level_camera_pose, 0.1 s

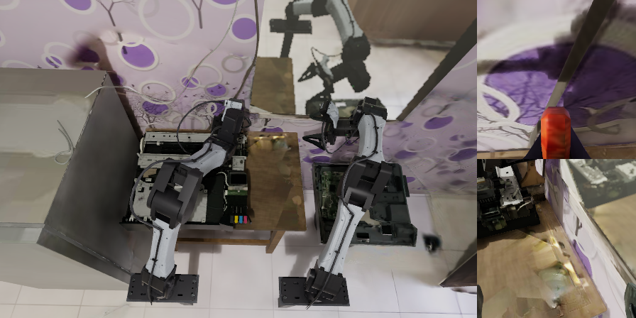R 269 835 594, -85 42 31, 35 2 94, 98. L -27 856 655, -8 44 90, 97 22 -2, 10. Camera 994, 2 87 49, 100 -2 0
R567709398415542531535502594098 L493714414492544590597522498010

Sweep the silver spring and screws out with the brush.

L497714414497544589598519494000
